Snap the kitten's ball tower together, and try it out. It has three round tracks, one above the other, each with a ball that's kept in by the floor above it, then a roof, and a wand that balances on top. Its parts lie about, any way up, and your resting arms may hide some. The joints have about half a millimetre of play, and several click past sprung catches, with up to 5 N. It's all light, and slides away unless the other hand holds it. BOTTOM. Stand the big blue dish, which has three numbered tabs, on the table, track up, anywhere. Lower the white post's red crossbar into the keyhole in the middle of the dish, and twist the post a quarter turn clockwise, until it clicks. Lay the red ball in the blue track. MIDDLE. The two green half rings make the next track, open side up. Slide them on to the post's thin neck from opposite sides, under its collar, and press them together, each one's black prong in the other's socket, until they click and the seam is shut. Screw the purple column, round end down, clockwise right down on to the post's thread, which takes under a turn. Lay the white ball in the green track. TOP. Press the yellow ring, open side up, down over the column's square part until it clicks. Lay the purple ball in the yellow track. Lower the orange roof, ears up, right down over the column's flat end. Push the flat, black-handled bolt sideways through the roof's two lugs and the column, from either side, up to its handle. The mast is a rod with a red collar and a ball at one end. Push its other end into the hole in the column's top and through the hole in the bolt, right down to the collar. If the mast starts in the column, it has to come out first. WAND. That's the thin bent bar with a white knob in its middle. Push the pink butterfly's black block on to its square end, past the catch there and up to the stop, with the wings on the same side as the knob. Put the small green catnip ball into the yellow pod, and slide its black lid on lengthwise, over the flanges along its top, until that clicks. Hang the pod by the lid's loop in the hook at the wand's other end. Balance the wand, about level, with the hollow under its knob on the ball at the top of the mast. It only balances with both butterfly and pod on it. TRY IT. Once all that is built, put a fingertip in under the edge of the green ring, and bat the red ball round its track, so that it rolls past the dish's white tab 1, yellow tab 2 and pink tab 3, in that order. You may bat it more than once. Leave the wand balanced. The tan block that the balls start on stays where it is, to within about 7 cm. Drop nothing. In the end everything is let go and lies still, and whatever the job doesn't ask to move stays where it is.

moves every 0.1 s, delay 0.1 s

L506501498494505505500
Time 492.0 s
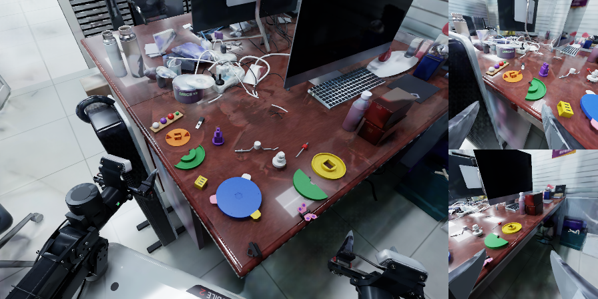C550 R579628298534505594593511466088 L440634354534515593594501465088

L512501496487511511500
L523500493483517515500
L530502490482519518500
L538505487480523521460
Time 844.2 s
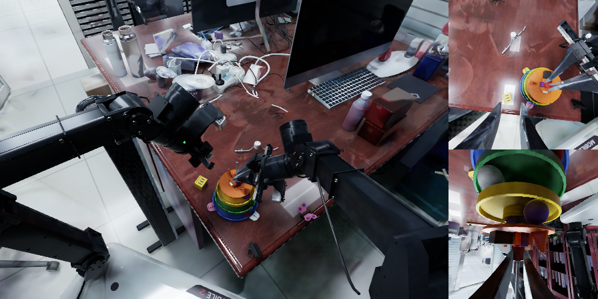C550 R506631341426563523470499405015 L487615351545581539561504421027

hold
hold
hold
hold
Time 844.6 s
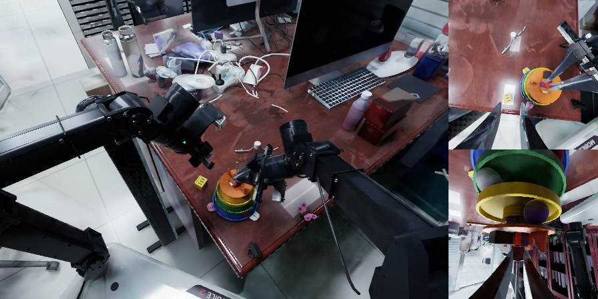C550 R506631341426563523470499405015 L487615351545581539561504421027

hold
hold
hold
hold
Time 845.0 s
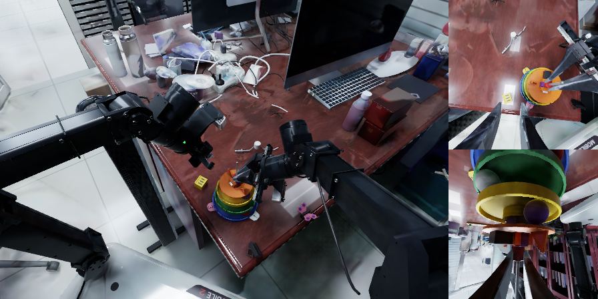C550 R506631341426563523470499405015 L487615351545581539561504421027

hold
R500500500500500500514
R500500500500500500512
R500500500500500500509
R499496500
R499496500
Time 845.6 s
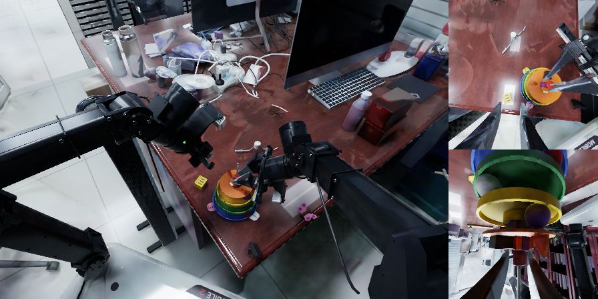C550 R507632341427564522469498405026 L487615351545581539561504421027

R499496500
R503492499 L498503501491492498500
R508489497 L496506502482484496500
R516483495 L492511502474477495500
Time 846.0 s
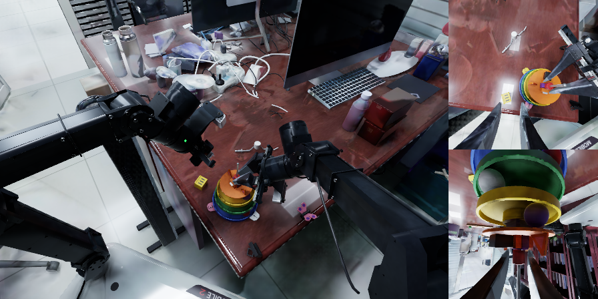C550 R507631340427564522470498405026 L487616352543583536568497427027

R520480494 L490515501471474494500
R514486495 L487519502468469494520
R505494496 L487521502466466494520
R499498497 L485523503463462494512
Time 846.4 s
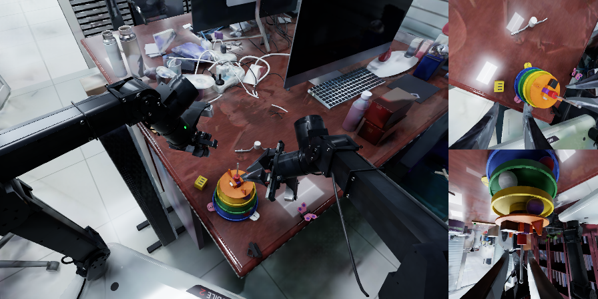C550 R513626339427564523469499405026 L482622355538590519588470464045

R499498499 L485525503461460495500
R500498499 L485526503461458496500
R499498499 L487527502461457497500
R499498499 L489526501462459497500
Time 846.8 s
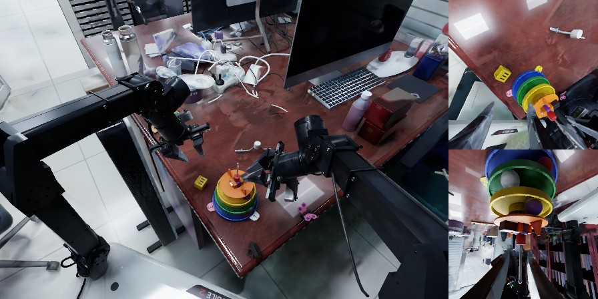C550 R513626339427564523469499405026 L476632359539592497589463529046

R500498499 L491527500463461498500
R500498499 L494527498466464499500
R499498499 L497527497468467500500
R499498499 L504528495476475499500
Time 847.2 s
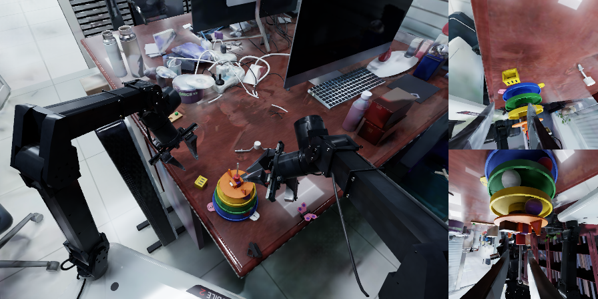C550 R513626339427564523469499405026 L473643361545587480563485576046

R500498499 L509531492482481499500
R500498499 L508519493489490499500
R500498499 L505506495494496499500
R499498499 L502499496497499499500
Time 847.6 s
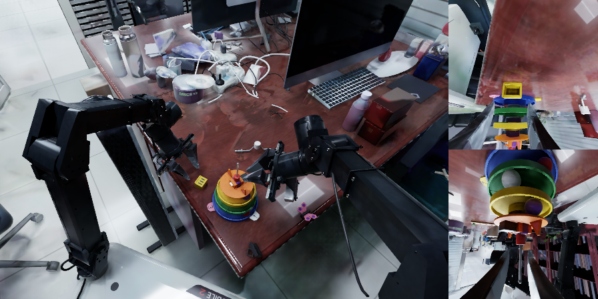C550 R513626339427564523469499405026 L474651360549584475550497587046

R499498499 L502498495
L502498495
R500498500 L502498495
L501499496
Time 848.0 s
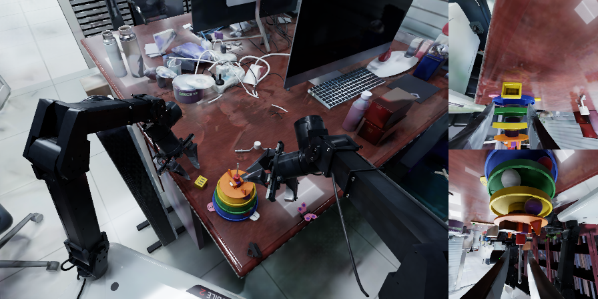C550 R513626339426564522470499405026 L475651360549584475549497587046

L501499496
L501499496
L500499496
L500499496
L501499496
L501499496
L500499496
L500499496
L500499496
L500499496
L501499496
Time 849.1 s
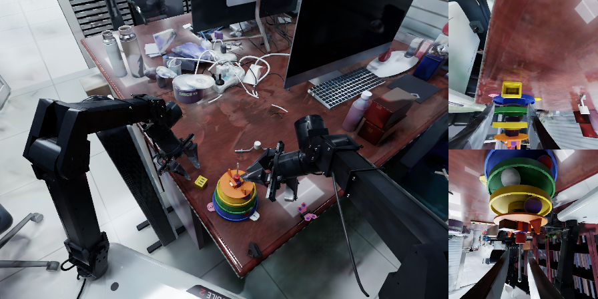C550 R513626339426564522470498405026 L475651359549583475549497587046

L500499497
L500500498
L500500498
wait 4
L504507497499499499500
L508513495499498499500
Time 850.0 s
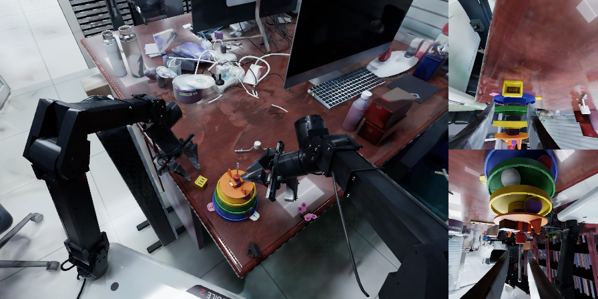C550 R513626339426564522470498405026 L475651358550583473549499587046

L510515496500497499500
L509513499
L507510500500498499500
L506508500
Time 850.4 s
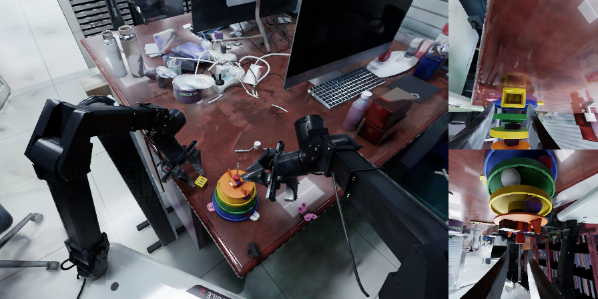C550 R513626339426564522470498405026 L478656357551582474547499588046

L505508500500498499500
L505508499
L505507500
L505507500500499499500
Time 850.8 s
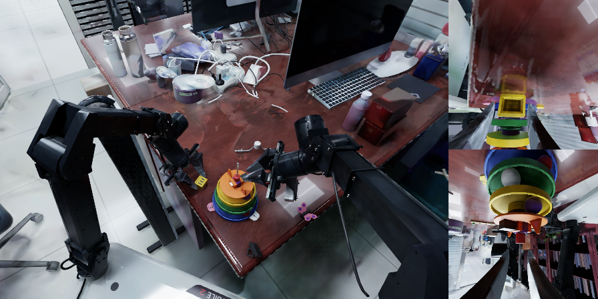C550 R513626339426564522470498405026 L480658356552582475546499589046

L503505500
L501503500
hold
hold
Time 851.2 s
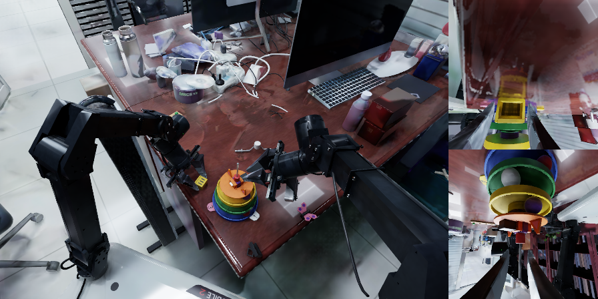C550 R513626339426564522470498405026 L480659356552581475545499589046

L500501501500500500460
L500501501500500500460
L500501501500500500467
L500501501500500500467
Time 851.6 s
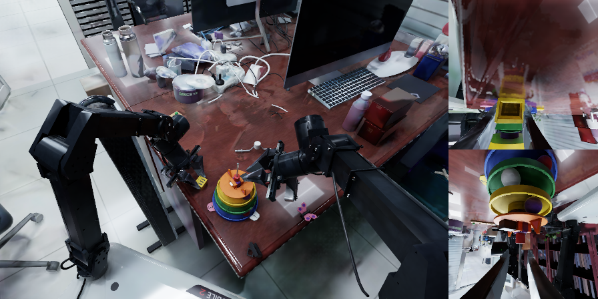C550 R513626339426564522470498405026 L480659356552581475545499589033

L500501501500500500467
hold
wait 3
R509490496502498497500 L506487504
R518479493504497494500 L514473507
